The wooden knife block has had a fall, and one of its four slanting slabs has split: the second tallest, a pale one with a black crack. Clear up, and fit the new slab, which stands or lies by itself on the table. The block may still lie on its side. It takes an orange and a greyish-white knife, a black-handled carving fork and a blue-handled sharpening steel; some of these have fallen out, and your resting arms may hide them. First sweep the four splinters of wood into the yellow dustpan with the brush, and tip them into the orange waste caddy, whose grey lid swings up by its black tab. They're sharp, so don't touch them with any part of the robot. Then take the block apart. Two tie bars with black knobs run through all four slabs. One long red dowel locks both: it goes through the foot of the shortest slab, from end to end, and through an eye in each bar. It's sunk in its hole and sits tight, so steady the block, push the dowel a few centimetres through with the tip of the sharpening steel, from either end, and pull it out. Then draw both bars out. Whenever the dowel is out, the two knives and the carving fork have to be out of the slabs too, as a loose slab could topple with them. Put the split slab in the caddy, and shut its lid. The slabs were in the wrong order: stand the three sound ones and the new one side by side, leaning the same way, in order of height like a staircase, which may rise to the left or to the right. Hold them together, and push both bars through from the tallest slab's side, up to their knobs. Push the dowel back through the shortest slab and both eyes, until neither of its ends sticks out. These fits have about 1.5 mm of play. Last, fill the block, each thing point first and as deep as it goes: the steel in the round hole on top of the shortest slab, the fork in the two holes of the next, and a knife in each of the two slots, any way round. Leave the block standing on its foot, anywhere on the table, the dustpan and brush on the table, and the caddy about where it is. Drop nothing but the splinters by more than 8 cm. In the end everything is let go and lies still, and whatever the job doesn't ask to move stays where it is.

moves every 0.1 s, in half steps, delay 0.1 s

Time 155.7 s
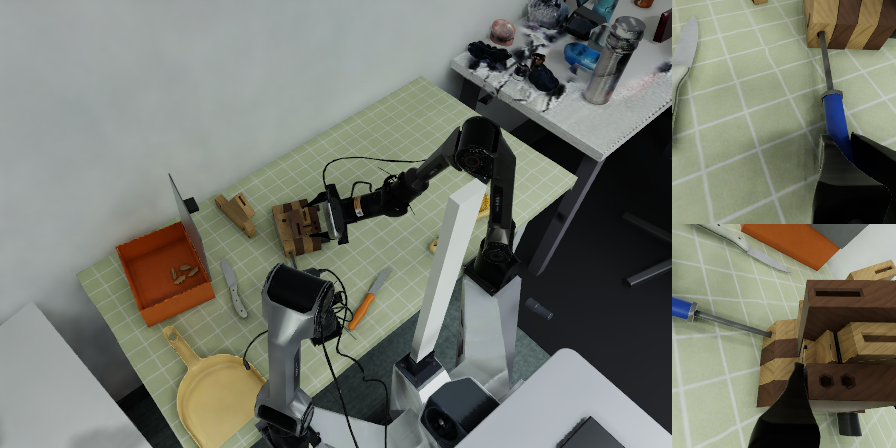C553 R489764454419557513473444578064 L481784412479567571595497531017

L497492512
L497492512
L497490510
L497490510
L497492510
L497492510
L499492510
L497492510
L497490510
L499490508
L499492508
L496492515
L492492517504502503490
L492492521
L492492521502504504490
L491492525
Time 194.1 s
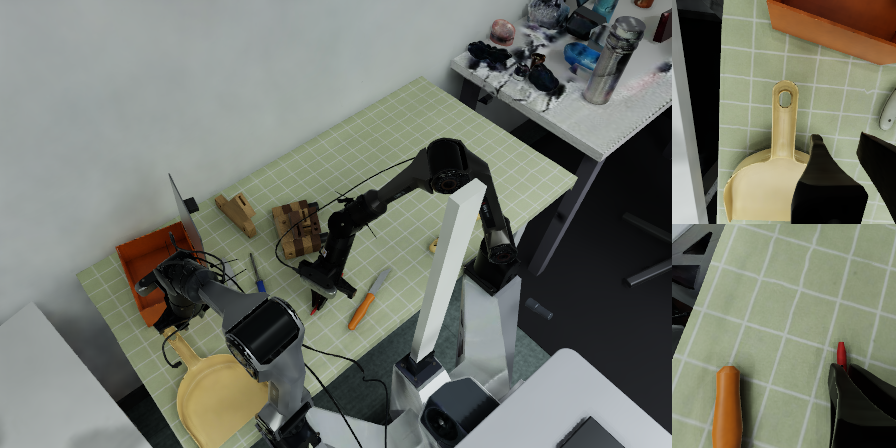C553 R493781407478590462415502552006 L424760382486598511569501572032

R513508490
R511506491
R507504495
R504502498
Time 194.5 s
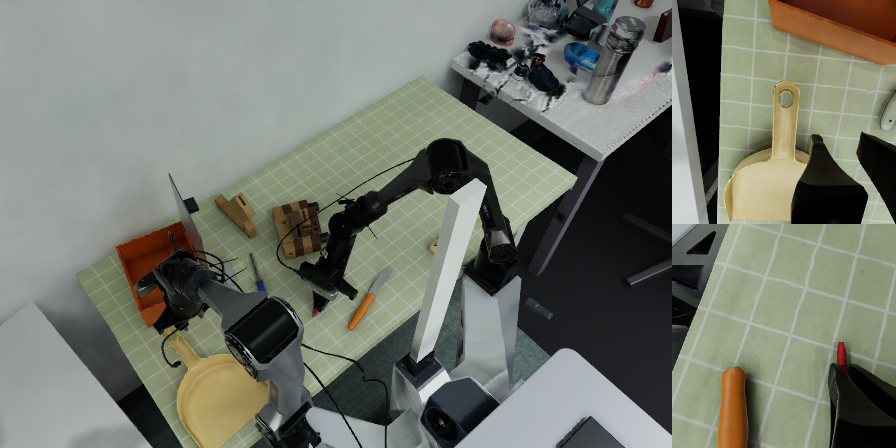C553 R494782406480590462415503552006 L424760382487599511569501572032

hold
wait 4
R502502500500500500516
R502502500500500500516
R500500500500500500512
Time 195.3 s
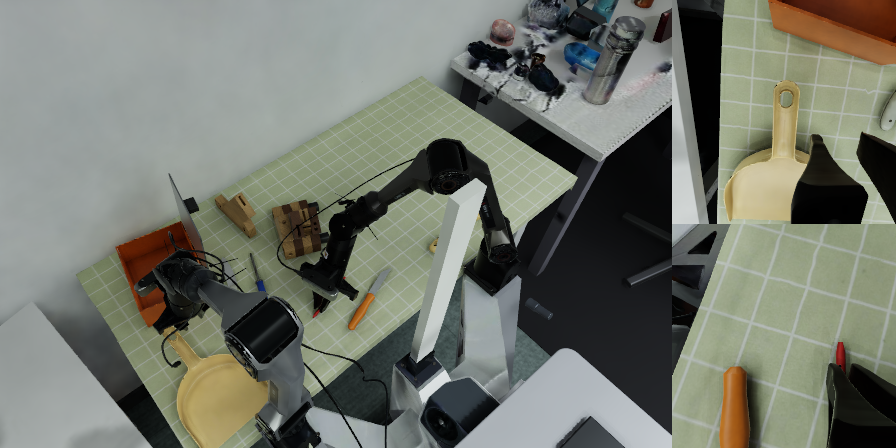C553 R494782406480590461415503552015 L424760382487599511569501572032

hold
hold
hold
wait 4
R507476511500500500521 L528484499504502500540
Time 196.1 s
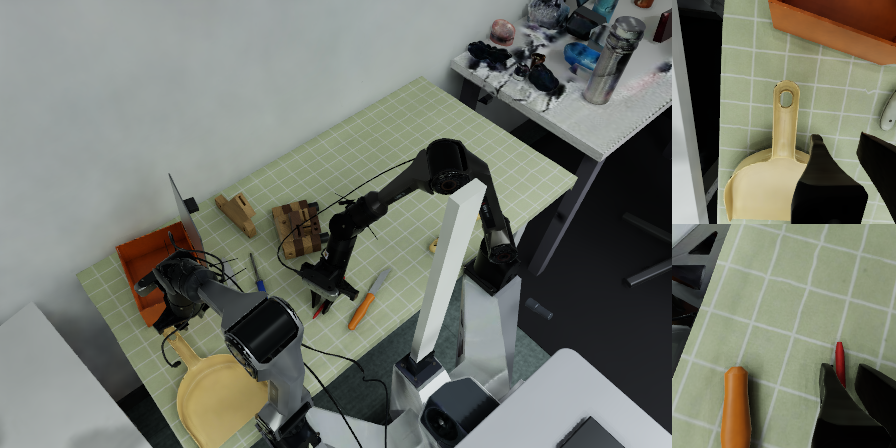C553 R494782406480590461415504553021 L424760382487599511569502572032

R515452522500500500521 L556466497508502501540
R520428528503502506511 L572464511516498498540
R522416534503504510500 L576468527519496494524
R522422532503506512500 L567478534519496492512
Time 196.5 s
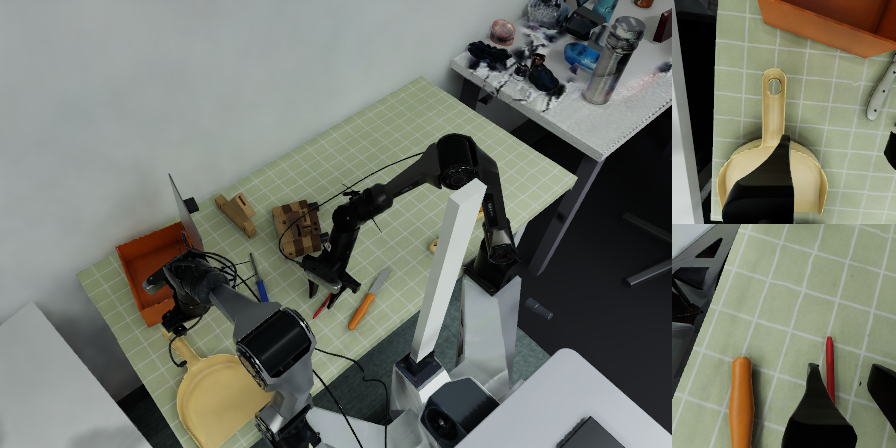C553 R495775408477590462415500552042 L430756382486598515569499572083

R521428542508512513500 L564482545521496489500
R521434554512518517500 L562484549523494489500
R519438560514520516500 L559484551523494489500
R515446573518526518500 L557484557525492487500
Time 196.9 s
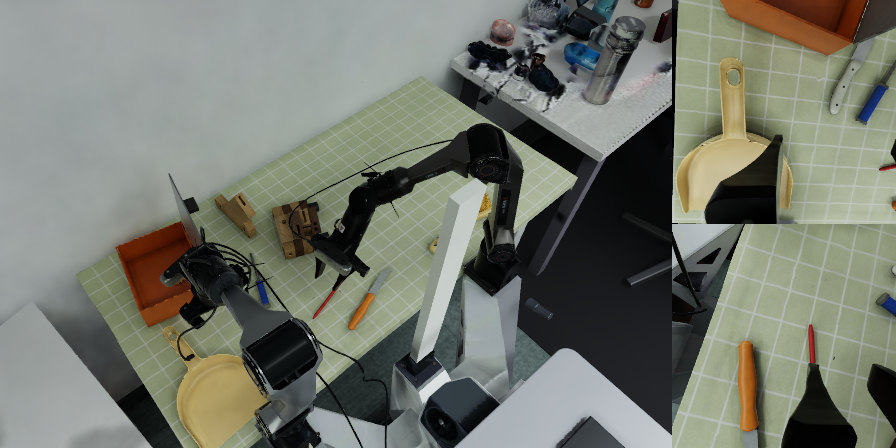C553 R499763414468589467418492557042 L440754389490597523567489574090

R510450583519530520500 L558484563524492485500
R507462576516528516500 L551484558523494487500
R507464578516528518500 L554484560522492485500
R508462582518530518500 L554482566522492483500
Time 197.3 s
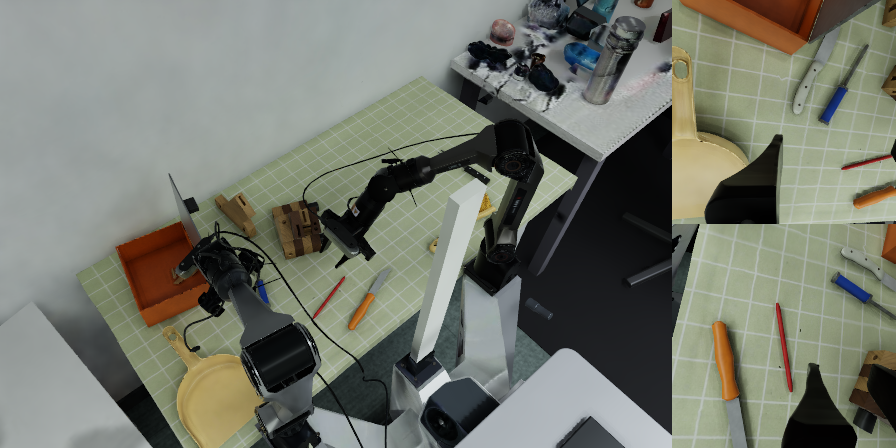C553 R501756424457588481428479566042 L448753397496595532563477574090

R507466574516528516500 L548484561520492485500
R503464578517528520500 L550486564520490483500
R504462582517530522500 L557488568520488479500
R505466572513526521500 L549488558518490482500
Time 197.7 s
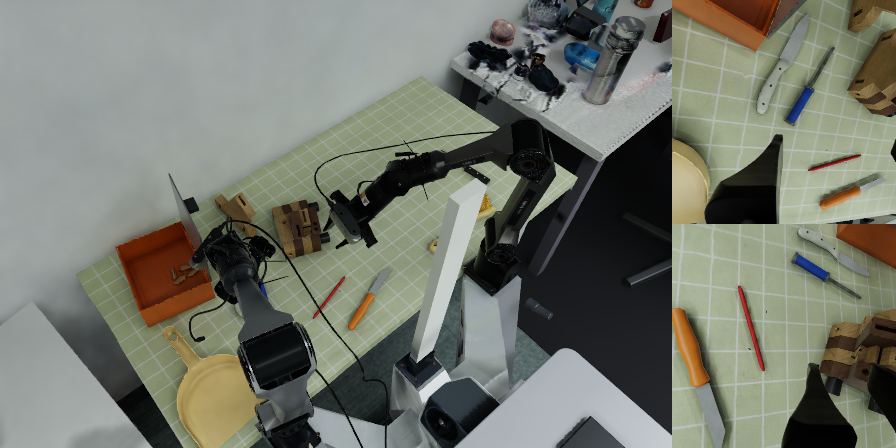C553 R503752435447585496440467573042 L456752405502592540557466575090

R503460574513528523500 L552488560516490480500
R503456578513528527500 L556488564515488478500
R502460568511526525500 L549488556514488480500
R503456570514524529500 L551490558513486478500
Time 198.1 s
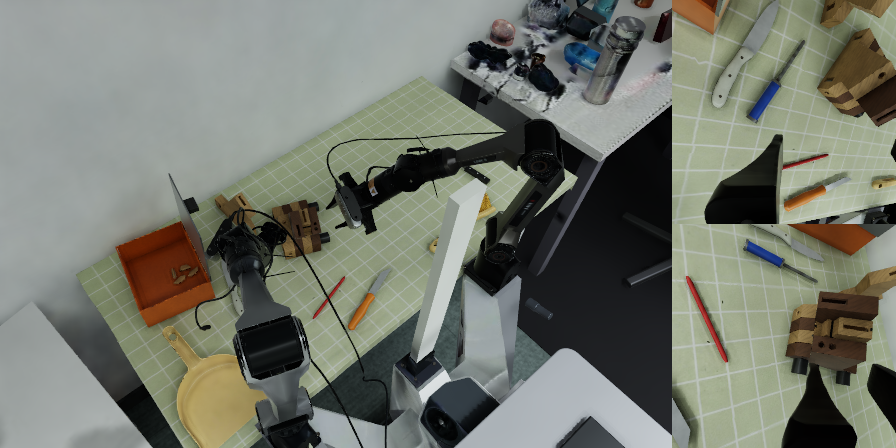C553 R504747445439578510456456578042 L464751414509588546549456575090

R501450574514526533500 L556490562515484476500
R499458561510520529500 L545492551512488480500
R495456555504516536500 L547492553511486476500
R493456555499512542500 L551494556511484474500
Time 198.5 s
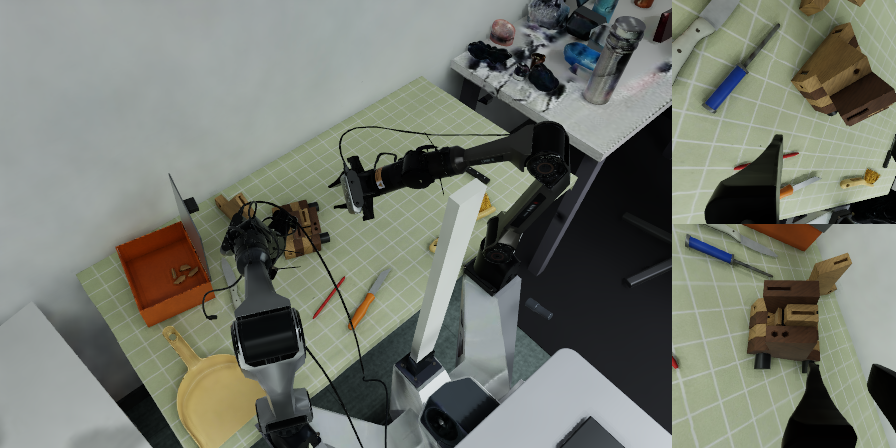C553 R504742456429567523474445579042 L472751422515584551536447576090

R489470544493506539500 L558496561511480471500
R490488517483496526500 L542496545508484479500
R487516494472486518500 L538496544506482479500
R489552479462482505500 L538500546505480477500
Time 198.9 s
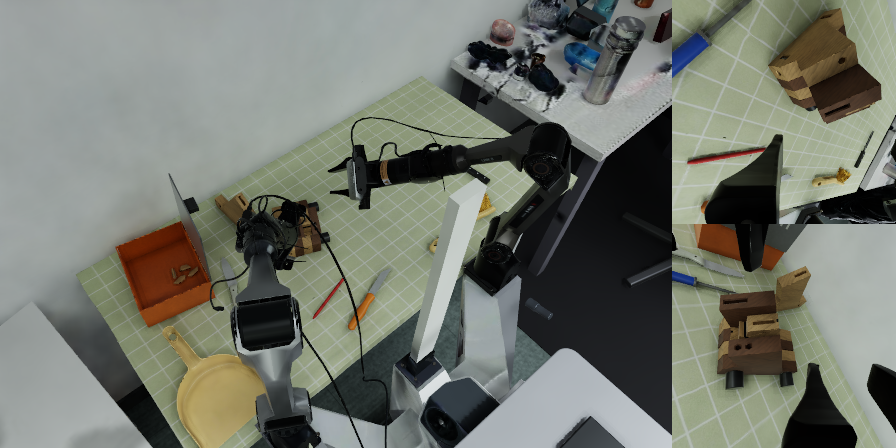C553 R503739462420555523486445582042 L479752429521581555524442578090

R495574472457480497500 L543502551505476473500
R500584470454482487500 L538506550503474471500
R504586469456484483500 L534508548503474471500
R506562479468490486500 L522506536504482479500
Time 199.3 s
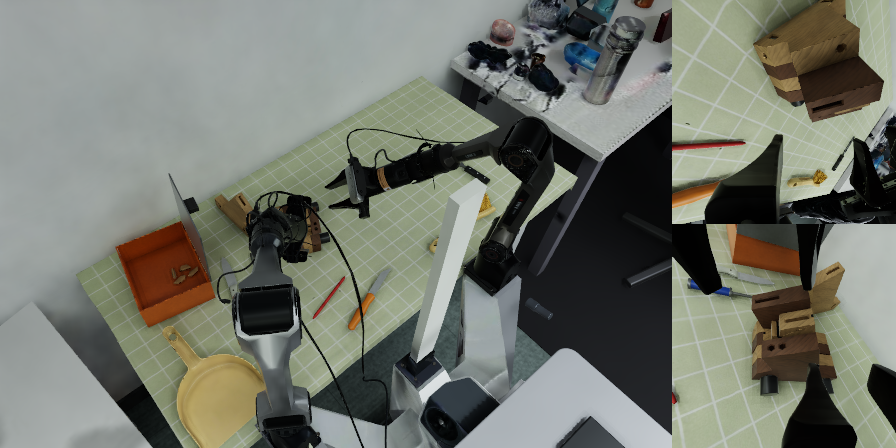C553 R502751458420560502476465591042 L485754436524578557506440580090

R504558483470492486500 L516508532502482482500
R505560489472494485500 L510510531500480484500
R503558492474496485500 L510510529500480486500
R502552496478498487500 L503510524501482488500
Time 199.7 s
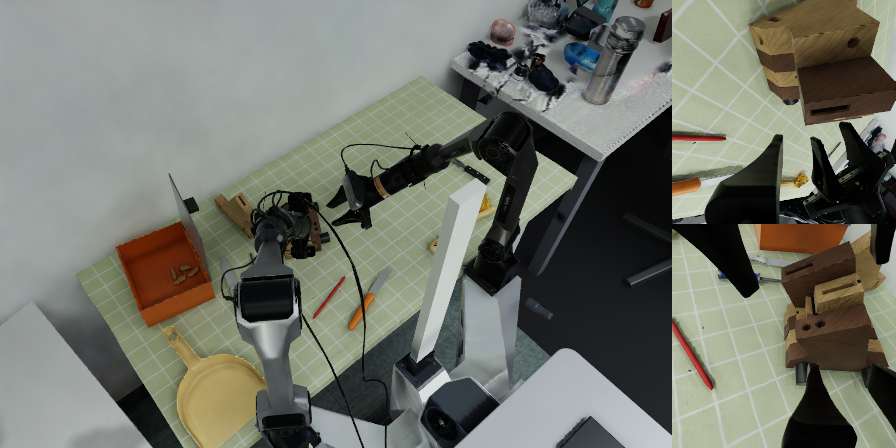C553 R504764455428568486469486594042 L488757440526577559490441581090

R500542498483498490500 L498508520501486490500
R498536502487498492500 L496506519501488492500
R498530502489498493500 L496504515501490494500
R498522502491500495500 L494502513502490496500
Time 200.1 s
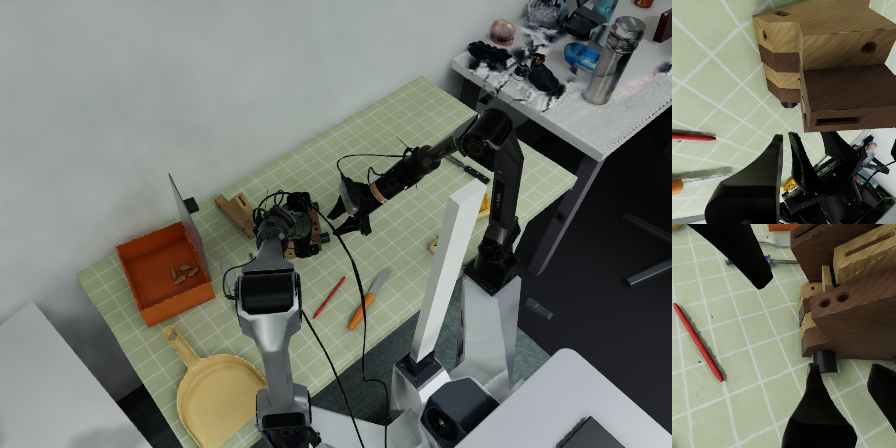C553 R504770455432570480467495594042 L488759442526577559484443581090

R498518502494500497500 L493502511502492496500
R498514504494500497500 L493500511502492496500
R498514504496500497500 L495500511502492498500
R498514504494500497500 L493500511502492498500
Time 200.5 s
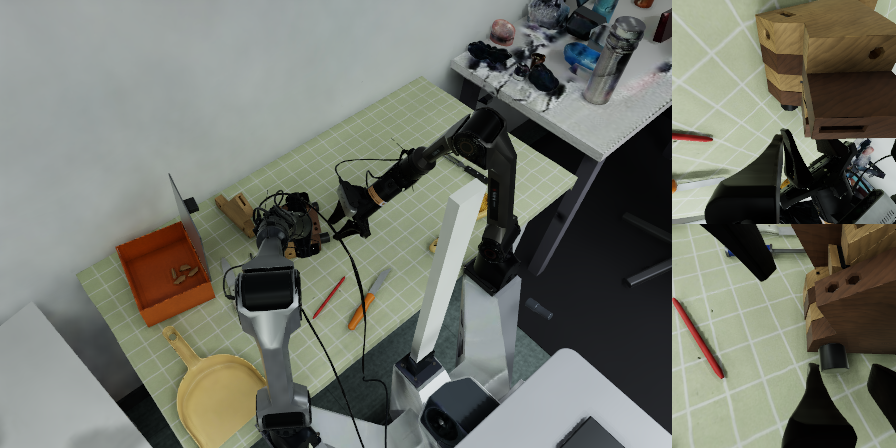C553 R504774455434572478467499594042 L488761443525577559480444581090

R498514504 L493500511504492498500
R498506504 L495498509
R498500504 L497496506
R497496504 L497498504
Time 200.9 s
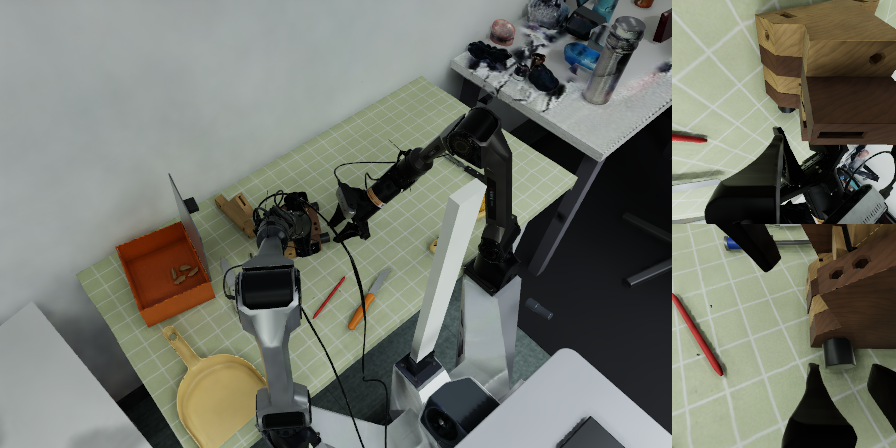C553 R504776454436573476467502594042 L488761444525576560477445580090

R497496504 L497498504
R497496504 L497498504
R497496504 L496498502
R497496504 L496496502
R497496504 L498496504
R498496504 L498498504
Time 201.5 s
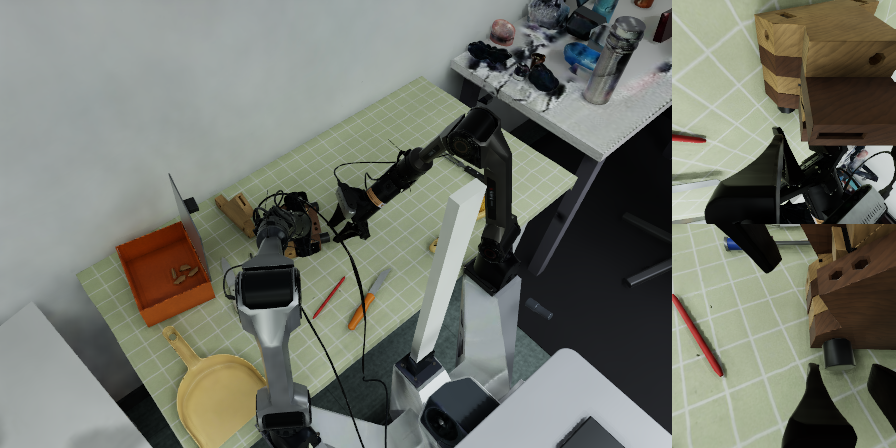C553 R504776455435572476467502594042 L488761444525576560477445580090

R498498504 L498496504
L496496502
L496496502
L498496504
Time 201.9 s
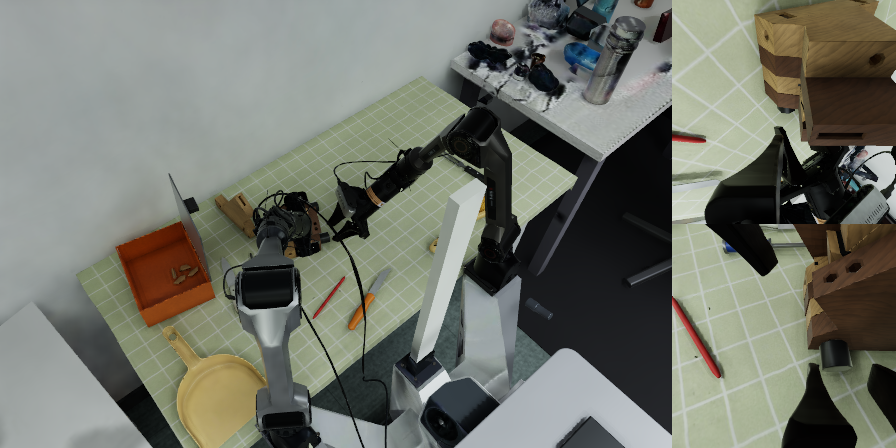C553 R503776455435572476467502594042 L488761444525576560477444580090

L498496504
R490508501 L498508516
R482516500500498498500 L495518527
R482516498 L495518527
R481514496 L499514524
R483514494 L501510522
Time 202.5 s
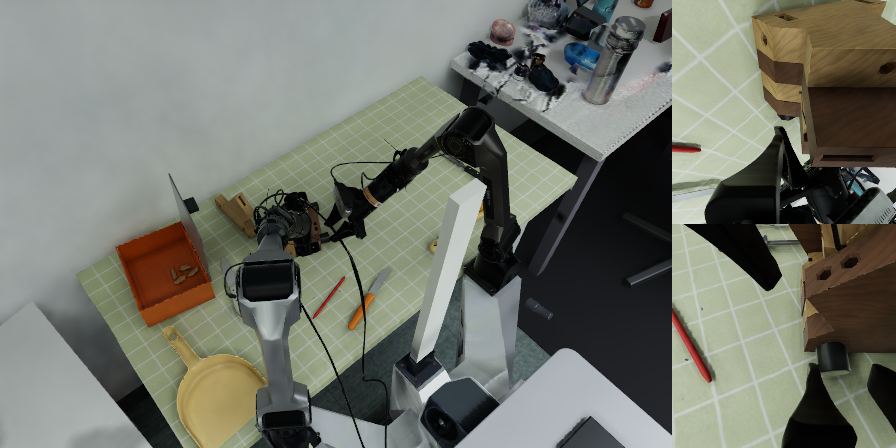C553 R501778456436572475467503594042 L487764447525577559477445580090

R483514496 L503510522
R488510497 L500506518
R490510497 L504504516
R490510497 L506504515
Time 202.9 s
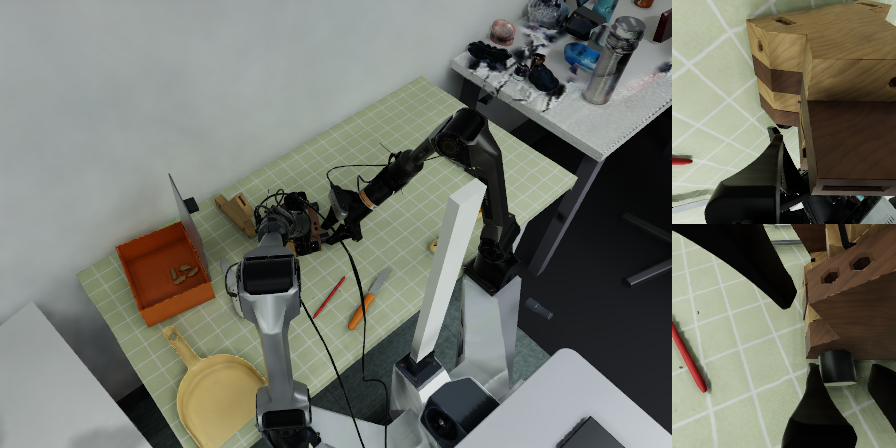C553 R499780455435572474467504594042 L487767449524576560476445580090

R490512497 L508506515
R490514497 L508506517
R492510499 L508504513
R494508499 L505498509
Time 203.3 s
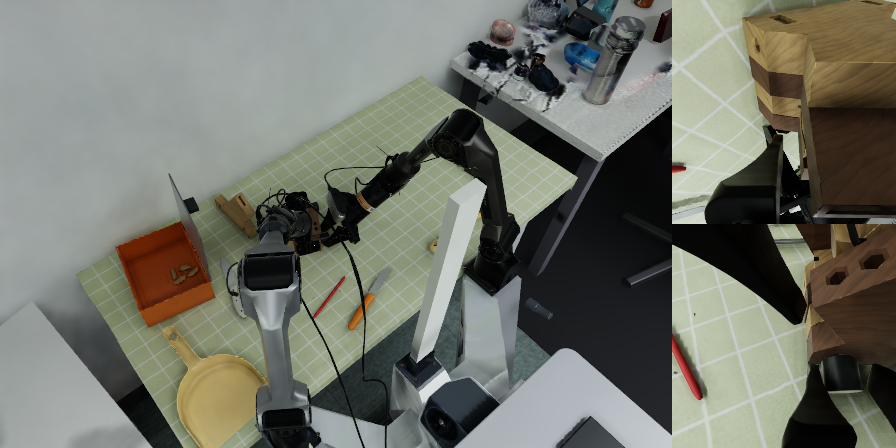C553 R498782455435572474467504594042 L487769451524576560476445580090

R496504500 L505496507
L505494505
L505494505
L505494505
L505494505
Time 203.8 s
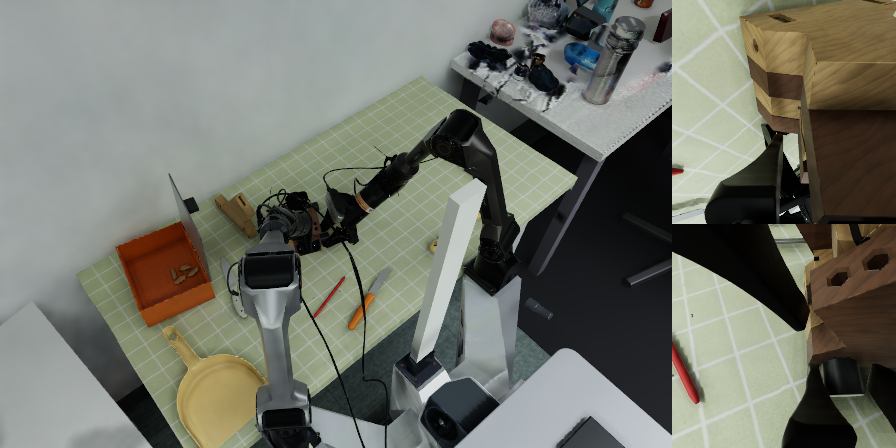C553 R497782455435572474467504594042 L488769451524576560476445580090

L505494505
L504496503
L504496503
L502496504
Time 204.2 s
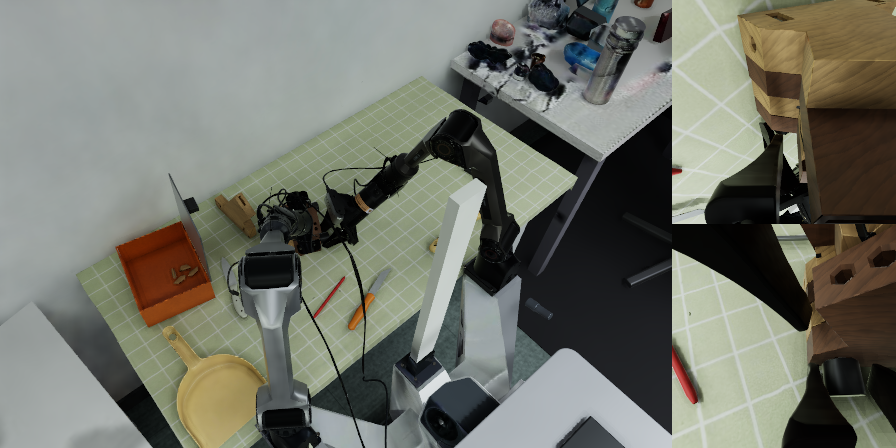C553 R497782455436573475467503594042 L488769451524576560476444580090

L502496502
L502496502
L502496502
L502496502
L502496502
L502496502
hold
L502496502
L502496502
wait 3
R500500500498498500474 L500498500500500500463
R500500500498498500474 L500498500500500500463
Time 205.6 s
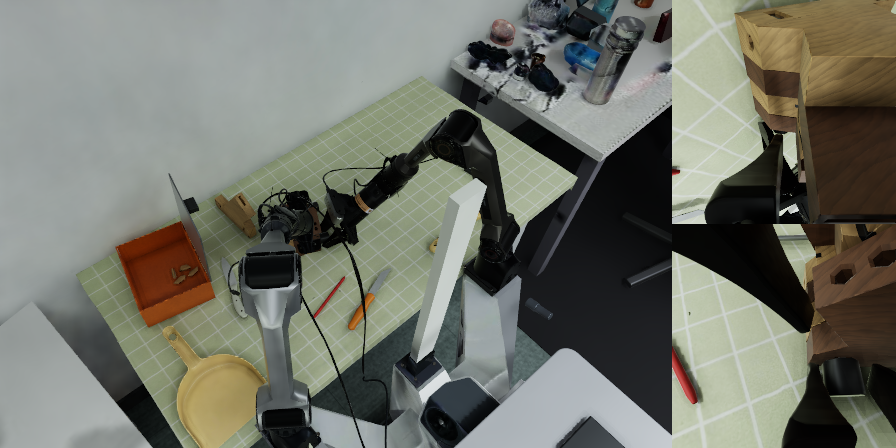C553 R497782455436573475467503594036 L488769452524576561476444579083

R502500498498498500486 L500498500500500500477
R502500498498500500490 L500498500500500500490
R502500498498500500491 L502498500500500500490
R502500498498500500491 L502498500500500500490
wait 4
L502502500
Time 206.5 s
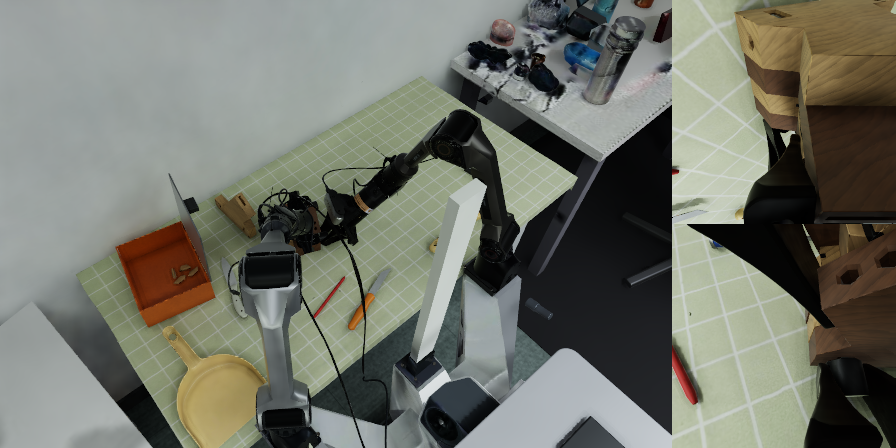C553 R497782454436573475466503594026 L488769452523576561476444579064

L502504500
hold
hold
hold
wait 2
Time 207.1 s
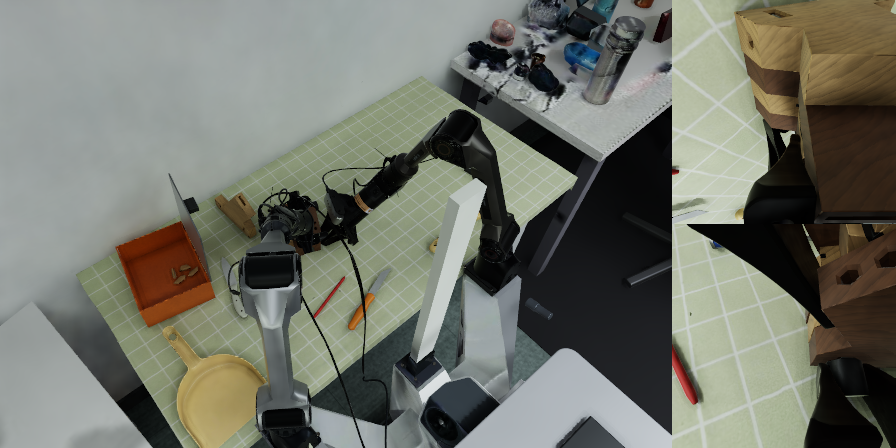C553 R497782454436572475466503594026 L488769452524576561476444579064

hold
hold
hold
hold
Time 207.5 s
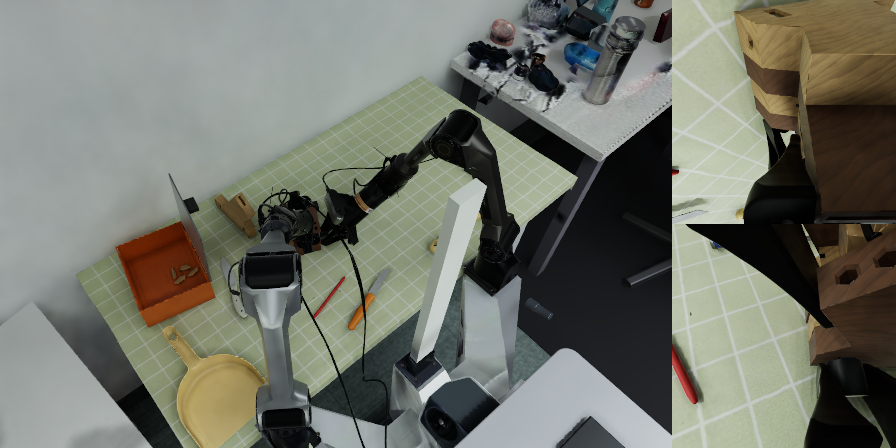C553 R497782454436572475466503594026 L488769452524576561476444579064

hold
R510500501
R519500504
R525500505
R529498509
R531498508
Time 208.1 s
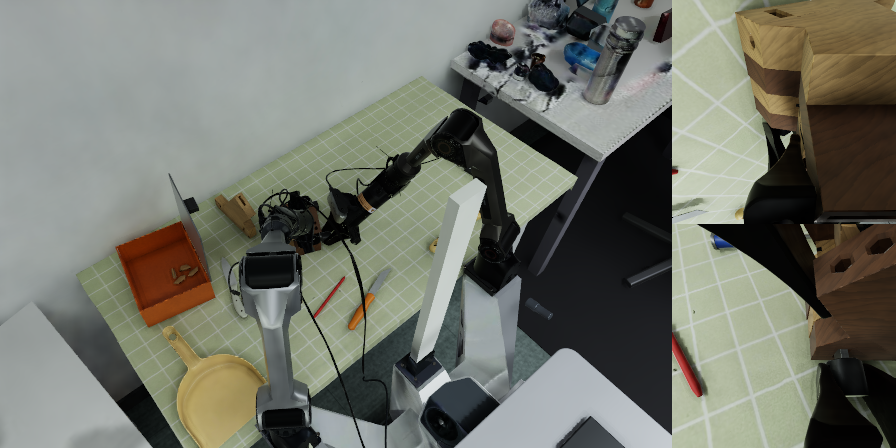C553 R499782455435572474468505594026 L488769452524575561476444579064

R531496510
R536496512506496499490
R538496512506496499490
R540496513506496501490
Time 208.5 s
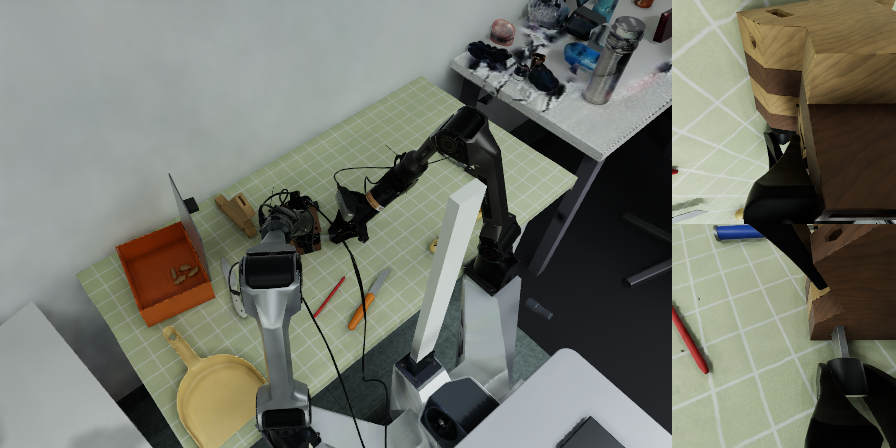C553 R504782456436572474468506595026 L488769452524575561476443579064

R540496513504496502490
R542496513504496502490
R542496515506498501490
R542496515506498501490
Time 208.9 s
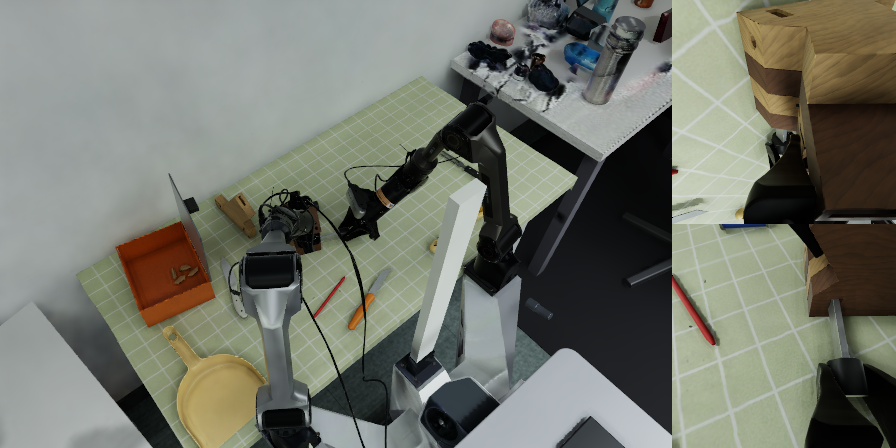C553 R511782458436572474468506595026 L488769452524575561476443579064

R540496515506496501490
R538496514504496502490
R532494512
R528494511
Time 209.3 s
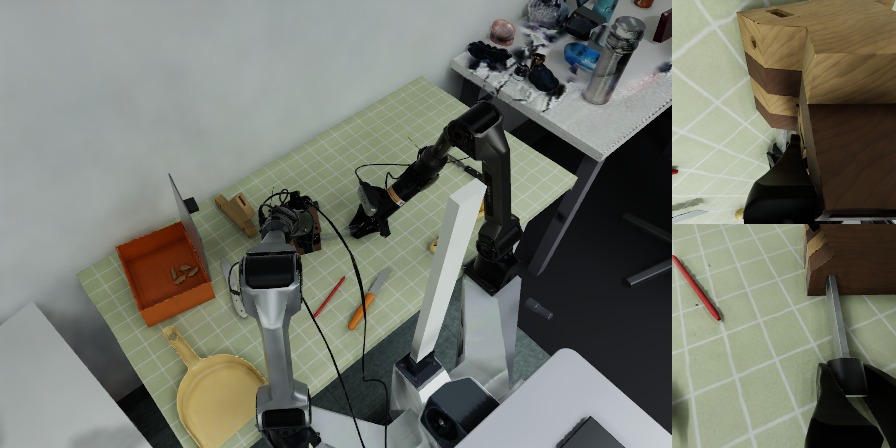C553 R517782460435572474468505594026 L488769452524575561476443579064

R517496508506498499490
R515496508506498499490
R515496508
R517496510
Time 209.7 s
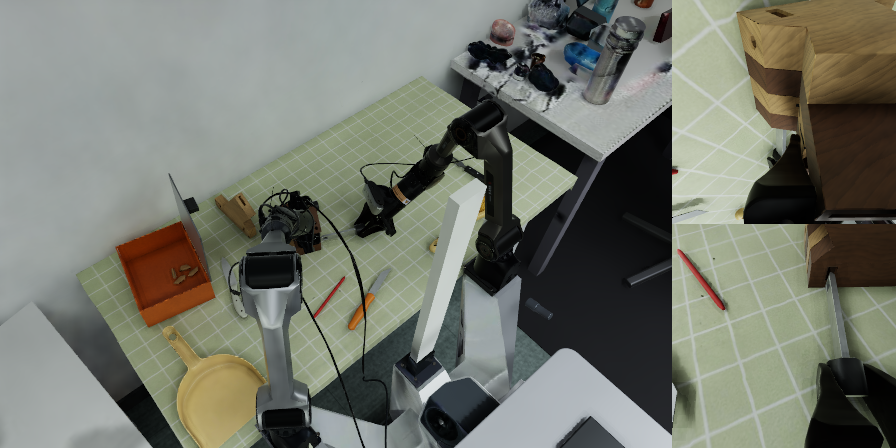C553 R520782461436572474467505594026 L488769452524575561476443579064

R519496510
R517496508
R511496507
R507496505
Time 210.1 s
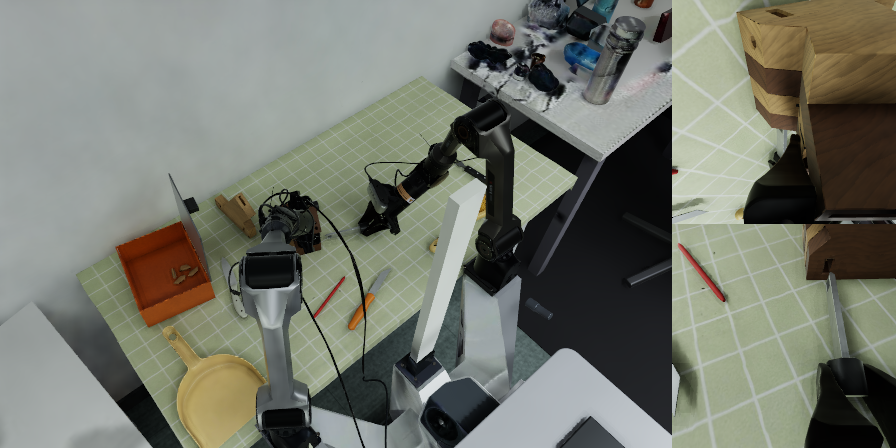C553 R523782462436572474467505594026 L488769452524575561476443579064

R502496504
R502496504
R502498504
R502496504
R502496504
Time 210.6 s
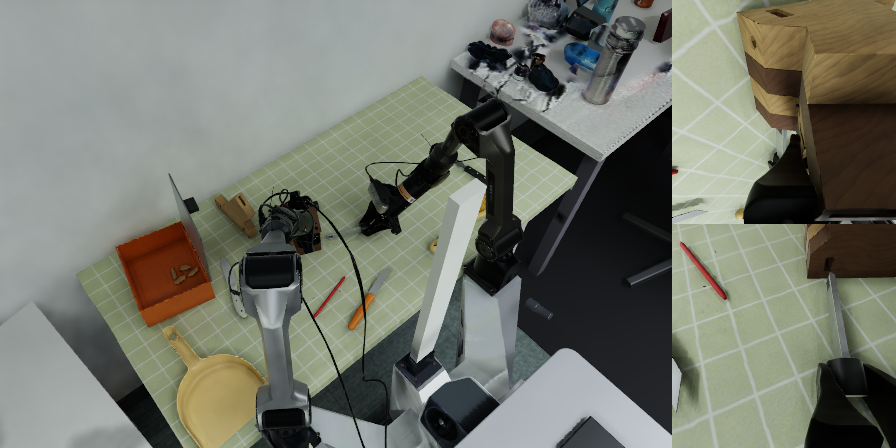C553 R523782462436572474467505594026 L488769452524575561476443579064

R500496504
R500496504
R500498504
R500496504
R500496504
R500496504
R503474522504508500490
R503452540504516500490
R504450566502530498490
R504460586502540496490
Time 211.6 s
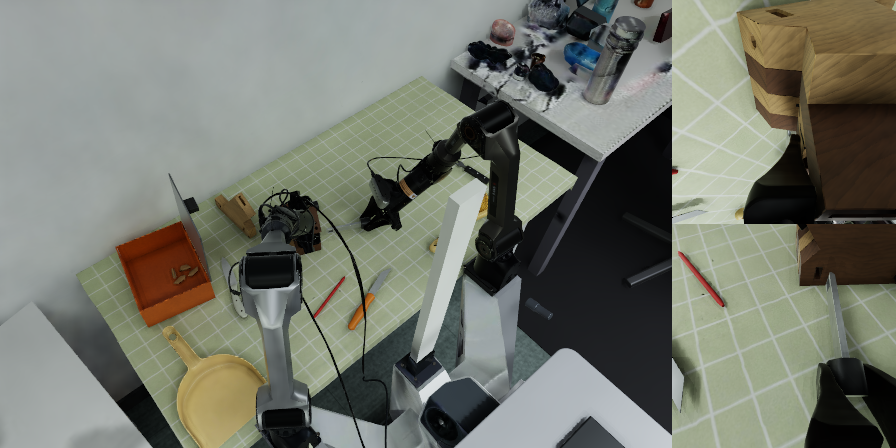C553 R524777465434572478472504596026 L488769452524575561476443579064

R503476572503534496490
R505482578503536496490
R504482586503540496490
R503484574503534496490
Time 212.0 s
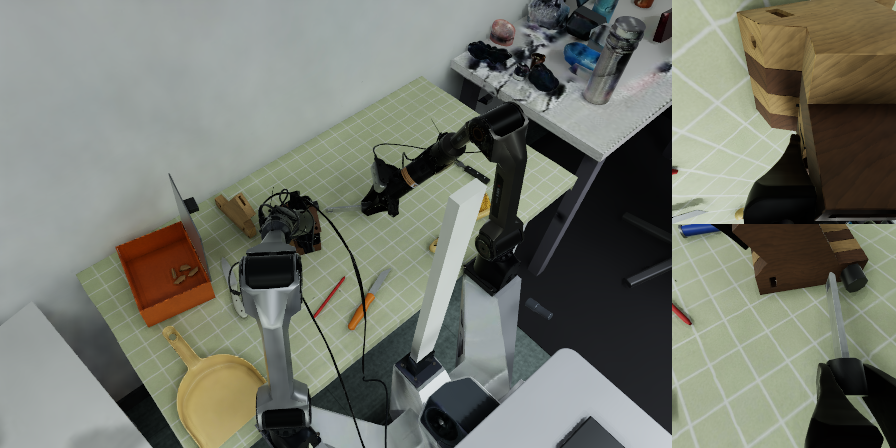C553 R524774473433573488488505599026 L488769452524575561476444579064

R502488582503538496490
R503492592504544498490
R505498606504552498490
R508506612503554496490
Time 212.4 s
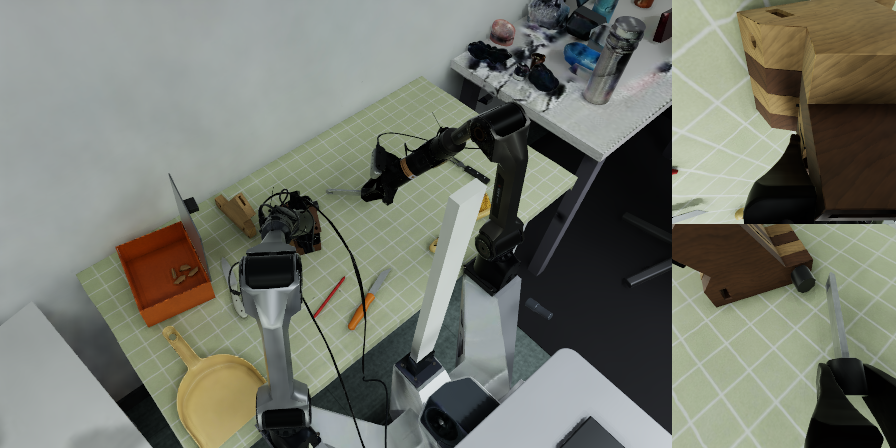C553 R525772485433574504511504599026 L488769452524575561476444579064

R508508582502540496490
R507512576502536496490
R506514570502534496490
R507516572502534496490
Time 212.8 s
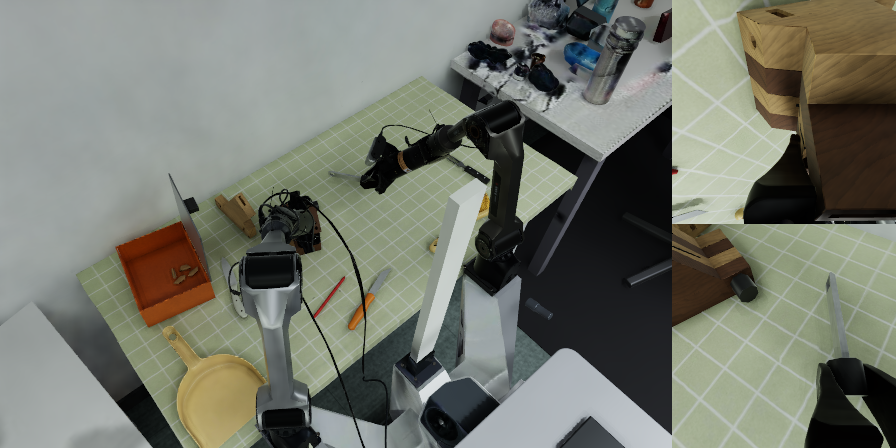C553 R525774495436575515528505596026 L488769452524575561476444579064

R505512556502526496490
R502518536504516498490
R501522524504508498490
R500524518504504498490
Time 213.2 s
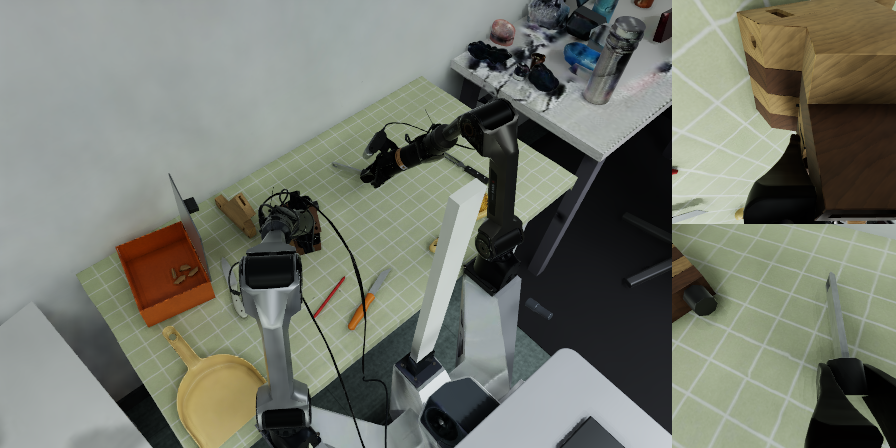C553 R526777501439576523540505591026 L488769452524575561476444579064

R502522514
R499518512
R497516510
R497516508
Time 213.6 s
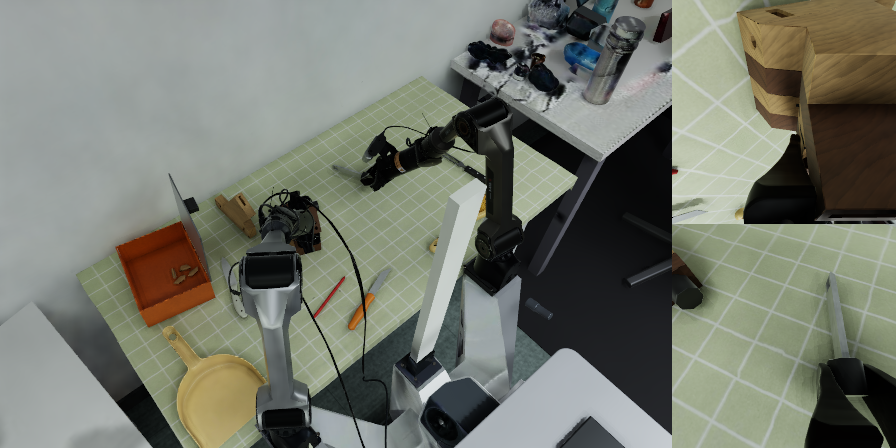C553 R526781502440576524541504591026 L488769452524575561476444579064

R497516508
R497510506
R497506506
R498502504
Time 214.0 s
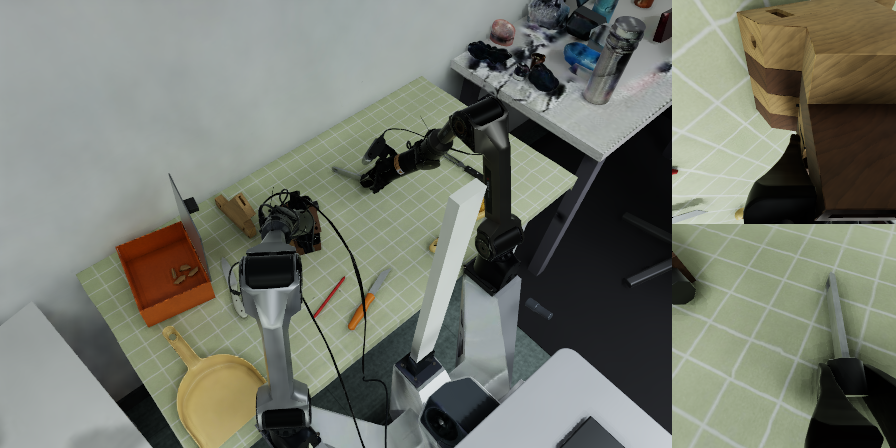C553 R526783503440576524541504591026 L488769452524575561476444579064

R498500504
R498500504
R498500504
R498500504
R498500504
R498500504
hold
R498500504
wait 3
R498500502502502500516
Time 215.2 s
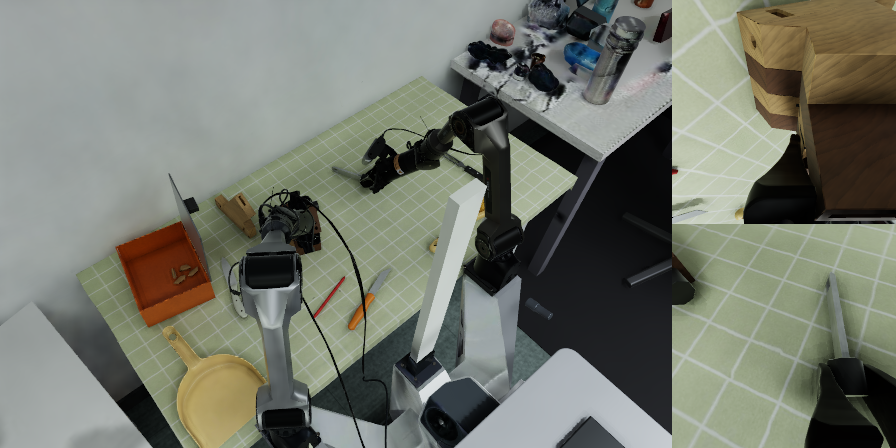C553 R526783503440576524541504591026 L488769452524575561476444579064

R498500502502502500516
R500500502502502500511
hold
R502504498
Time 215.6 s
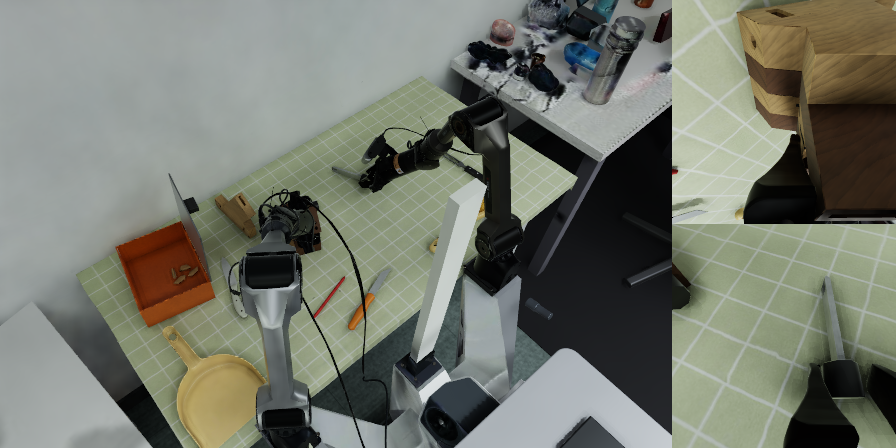C553 R526783504440575526543503590040 L488769452524575561476444579064

R502504498
R502504496
R502504496
R502504496
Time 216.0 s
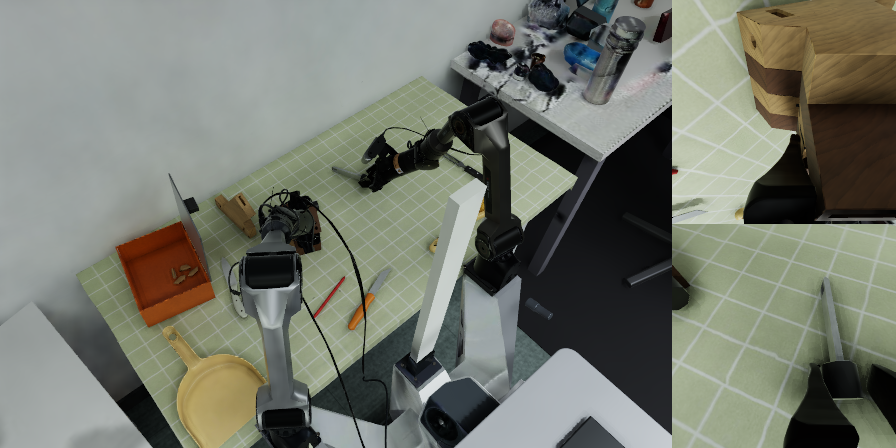C553 R526783504440575526543503590040 L488769452524575561476444579064

R503504496
R504504498
R504504498
R502504496
R502504496
R502504496
R502504496
R503504496
R503504496
R503504496
R519486488
R534470480
R526448467502492498500
R515436462506484497500
R485434458512474497500
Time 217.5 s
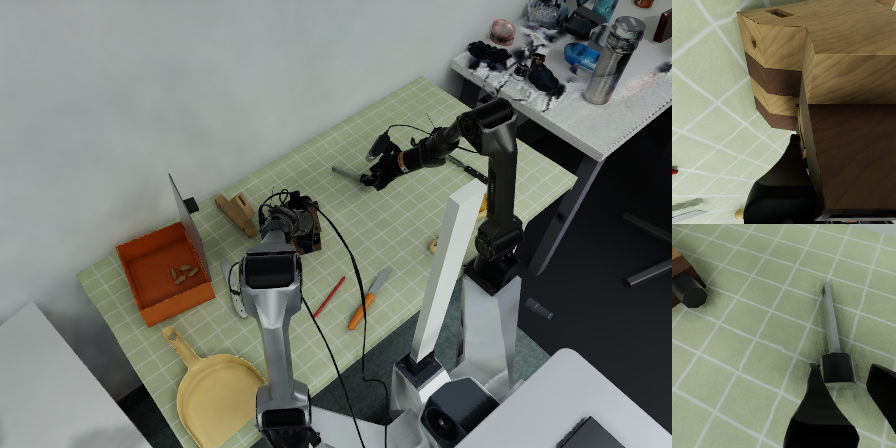C553 R528777501438575525540502592040 L488769452524575561476444579064

R466438454516466496500
R450448452518462498500
R442452455520460500500
R438464455522460501500
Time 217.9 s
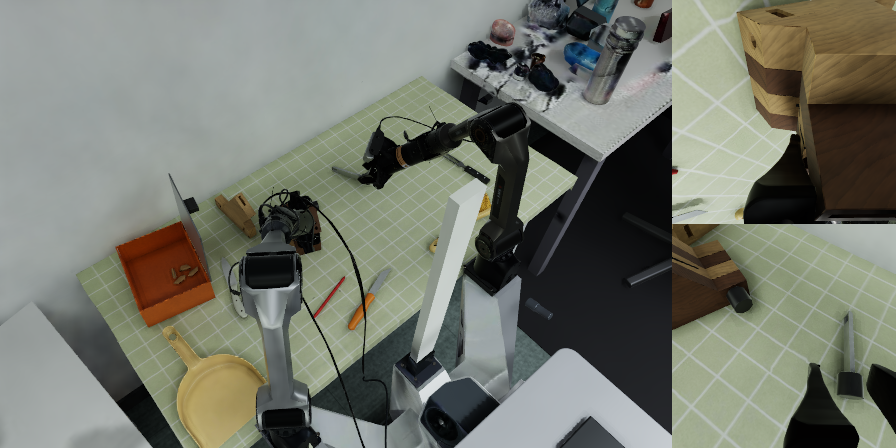C553 R522767494435574519522494597040 L488769452524575561476444579064

R436474455522460501500
R436492455524458501500
R434506458522458501500
R439526461520460502500
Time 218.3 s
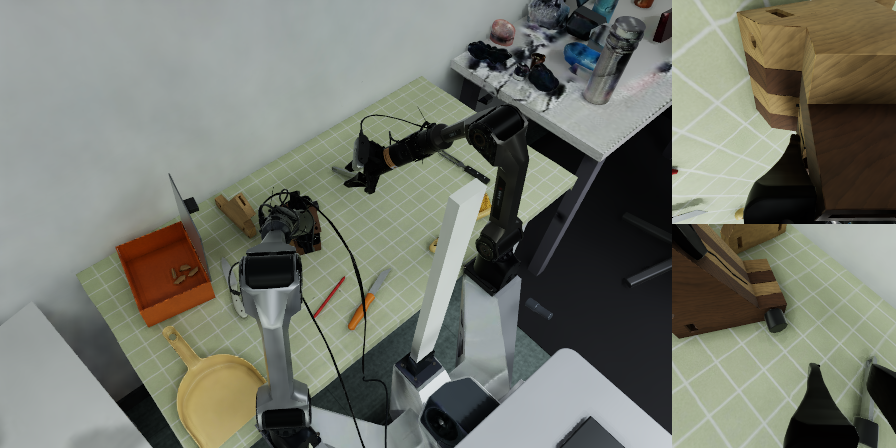C553 R510764487430571511496481598040 L488769452524575561476444579064

R445534464518466502500
R456530471516472502500
R463526478514478502500
R470522484510482503500
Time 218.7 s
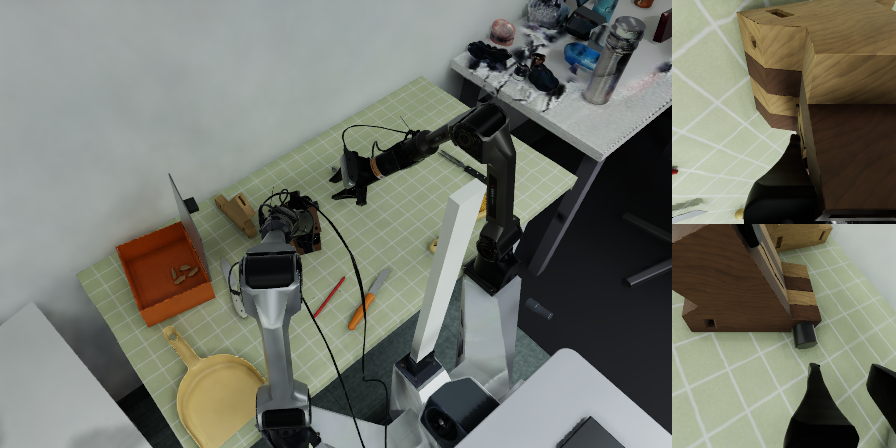C553 R503769483429570505481473594040 L488769452524575561476444579064

R476520487508486501500
R480516488506490501500
R485512492504492502500
R485510490504492502500
